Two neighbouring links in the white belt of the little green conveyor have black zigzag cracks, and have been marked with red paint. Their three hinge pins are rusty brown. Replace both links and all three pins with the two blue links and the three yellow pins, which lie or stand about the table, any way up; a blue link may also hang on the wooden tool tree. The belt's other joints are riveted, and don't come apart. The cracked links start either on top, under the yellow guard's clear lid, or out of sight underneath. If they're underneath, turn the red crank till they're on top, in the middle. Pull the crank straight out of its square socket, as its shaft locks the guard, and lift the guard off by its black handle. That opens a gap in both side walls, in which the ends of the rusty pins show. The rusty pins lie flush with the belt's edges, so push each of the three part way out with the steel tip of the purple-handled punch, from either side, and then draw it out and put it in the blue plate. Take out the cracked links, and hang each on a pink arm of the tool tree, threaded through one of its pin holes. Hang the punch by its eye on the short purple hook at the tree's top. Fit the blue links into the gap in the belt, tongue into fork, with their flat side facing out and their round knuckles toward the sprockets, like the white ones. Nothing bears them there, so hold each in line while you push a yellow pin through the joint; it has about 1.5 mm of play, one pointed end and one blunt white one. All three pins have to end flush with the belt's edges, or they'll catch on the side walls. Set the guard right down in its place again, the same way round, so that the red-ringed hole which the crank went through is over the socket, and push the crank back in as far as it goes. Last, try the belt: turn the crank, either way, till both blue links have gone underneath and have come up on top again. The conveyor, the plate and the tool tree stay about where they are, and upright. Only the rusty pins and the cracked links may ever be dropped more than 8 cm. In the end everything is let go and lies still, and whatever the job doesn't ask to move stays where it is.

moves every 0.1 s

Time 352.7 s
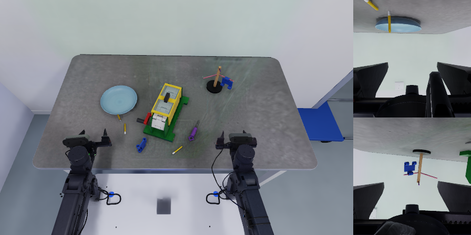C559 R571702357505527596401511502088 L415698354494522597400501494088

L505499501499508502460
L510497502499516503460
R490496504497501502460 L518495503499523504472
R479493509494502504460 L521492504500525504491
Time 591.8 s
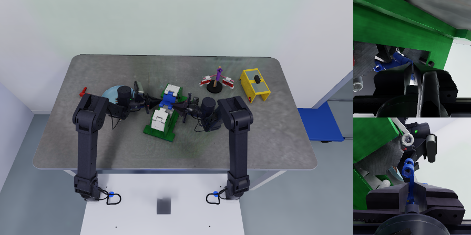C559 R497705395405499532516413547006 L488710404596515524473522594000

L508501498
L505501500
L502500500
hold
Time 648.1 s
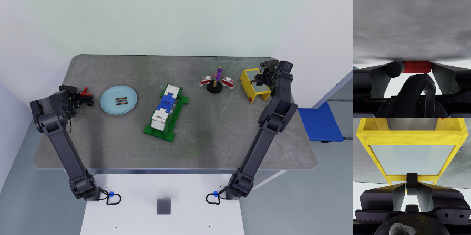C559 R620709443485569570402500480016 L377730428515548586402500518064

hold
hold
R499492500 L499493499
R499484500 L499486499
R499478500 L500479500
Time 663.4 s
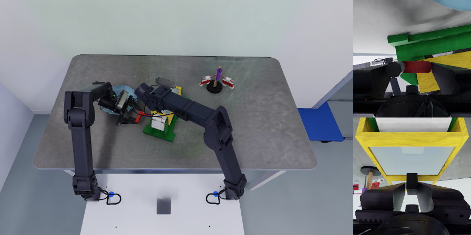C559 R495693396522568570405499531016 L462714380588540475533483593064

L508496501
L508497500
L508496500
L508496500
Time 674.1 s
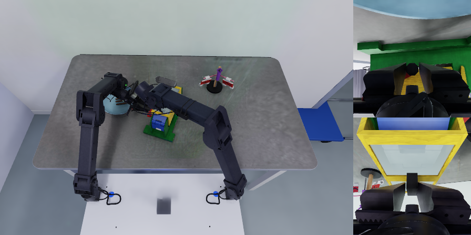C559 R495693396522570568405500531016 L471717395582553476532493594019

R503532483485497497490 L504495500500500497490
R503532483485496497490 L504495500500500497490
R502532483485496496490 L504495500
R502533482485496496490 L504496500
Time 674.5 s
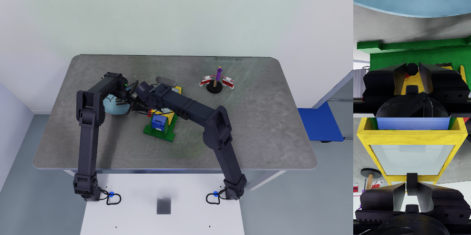C559 R495693396521570568405500531016 L471717395582553476532493594019

R502532483485497496490 L504496500
R503532483485497496490 L504496500
R503531483485497497490 L504496500
R503531483486496497490 L504497500
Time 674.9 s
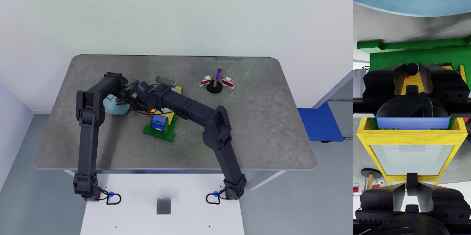C559 R495693396521571568405500531016 L471717395582552476532493594019

R503532483485496497490 L504497500
R502533483485497496490 L504497500
R502533483485497496490 L504497500
R503532483485497496490 L504497500
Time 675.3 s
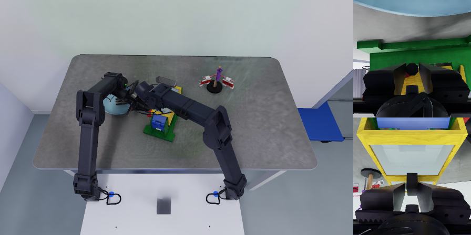C559 R495693396521571568405500531016 L471717395582552476532493594019

R503531483485497497490 L504497500
R503531483486496497490 L504496500500500497490
R503532483485496497490 L505494501501500496490
R502533483485497496490 L508476503500499493490
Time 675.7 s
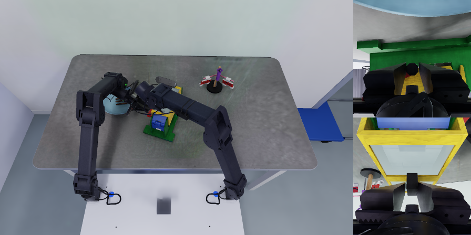C559 R495693396521570568405499530016 L471716395582552476532493594019

R502533483485497496490 L511458505500498491490
R503531483485497496490 L509455498497499492490
R503531483485497497490 L506459491496499494490
R503531483486497497490 L503466483495499495490
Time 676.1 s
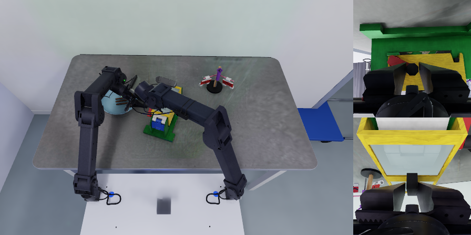C559 R495693396521571567405500531016 L470707394582552474532497595019

R503532483486496496490 L501470477495500497490
R503533483485496496490 L498478472495501499490
R503532483485497496490 L495485468494502501490
R503532483485497496490 L495492471495502502490
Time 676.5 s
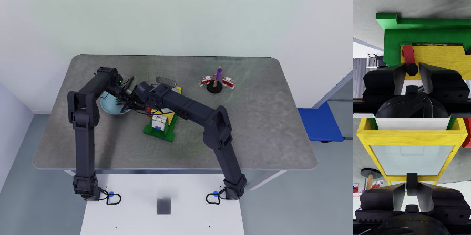C559 R495693396521571568405499531016 L468702386581551473531501595019

R503531483485497496490 L496497474496502502490
R503531483485497496490 L495500477497503503490
R503531483486496497490 L494503476497504504490
R503531483486496497490 L493507476497504504490
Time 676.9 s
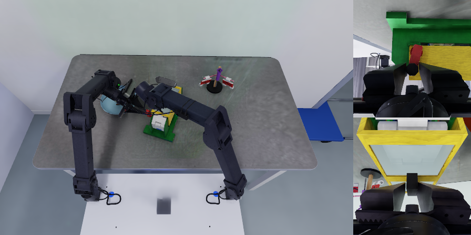C559 R495693396521570568405499530016 L466702381581551473531501595019

R503533483485497496490 L492511476498505505490
R503533483485497496490 L491513476498505506490
R503531483485497496490 L490515475498505507490
R503531483485497496490 L488524475499506509490
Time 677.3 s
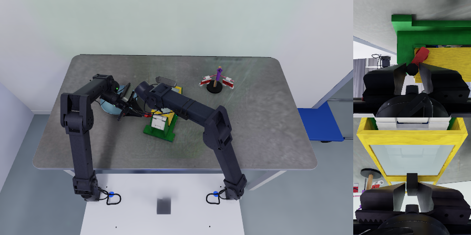C559 R495693396521571567405500531016 L465704378583551475530498595019

R503531483486497496490 L486533474500506510490
R503531483486497497490 L487540478501506510490
R503532483486496496490 L488545485502506511490
R503532483485497496490 L491545496505506510490
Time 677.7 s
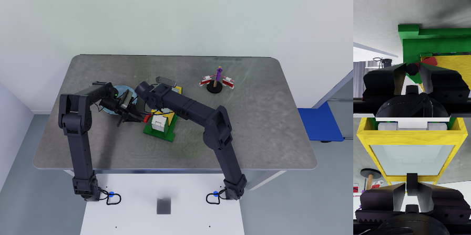C559 R495693396521571568405499531016 L464711374583549476530497595019

R503532483485497496490 L494546505507506509490
R503531483485497496490 L499541515510505507490
R503531483486496496490 L503534524512503505490
R503531483486497497490 L506522530511502502490
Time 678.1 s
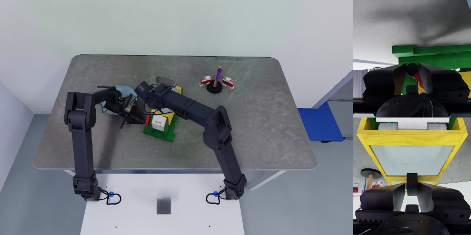C559 R495693396521571568405499531016 L465722379582552476532493595019

R503532483485497496490 L509512533509501499490
R503532483485497496490 L509503529509500498490
R503531483486497496490 L508496524508500497490
R503531483486496496490 L507493521506500497490
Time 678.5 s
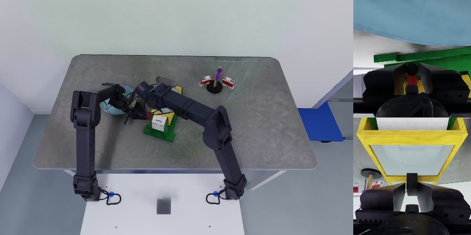C559 R495693396521571567405500531016 L468724387582552478532488594019

R503532483486496496490 L507491519505500496490
R503532483485497496490 L509484519502499495490
R503532483485497496490 L511477521501499494490
R503531483485497496490 L511471518499499494490
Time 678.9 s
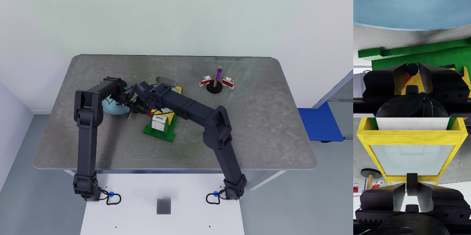C559 R495693396521571567405500531016 L471719394584551479532486594019

R503531483486497496490 L511468513497499494490
R503531483486497497490 L510468506496499495490
R503531483486496496490 L509467503496499495490
R503532483485497496490 L507466497496499496490
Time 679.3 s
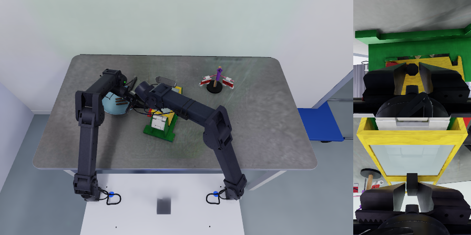C559 R495693396521571568405499531016 L471711395583550476531494595019

R503532483485497496490 L506465492496500496490
R503531483486497496490 L503467484496500497490
R503531483486496496490 L500469477495500499490
R503531483486497496490 L497478473495501500490
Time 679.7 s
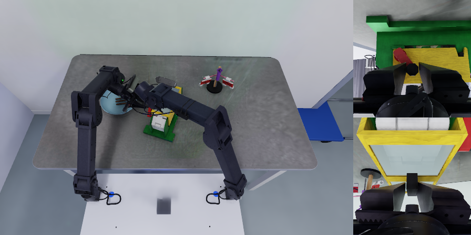C559 R495693396521571568405499531016 L469704390582551474531499595019

R503532483485497496490 L495485469495502502490
R503531483485497496490 L495492471495502502490
R503531483486497496490 L495497475496503503490
R503531483486496496490 L495500476497503503490
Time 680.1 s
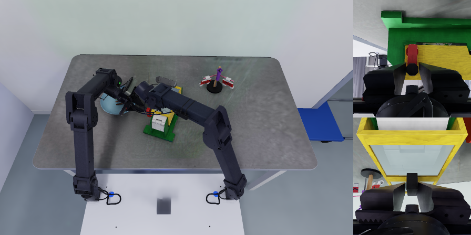C559 R495693396521571567405500531016 L467702384582551473531501595019

R503531483486496496490 L494503475497504504490
R503532483485497496490 L493506475497504505490
R503532483485497496490 L492509475497505506490
R503531483486497496490 L491512475497505507490
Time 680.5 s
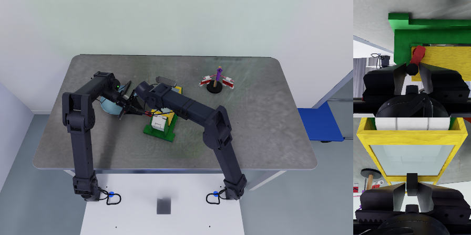C559 R495693396521571567405500531016 L466703380582551474530500595019

R503532483486496496490 L490515474497505508490
R503532483486497496490 L488523474498506509490
R503532483485497496490 L487528474499506509490
R503531483485497496490 L487528477499506510490
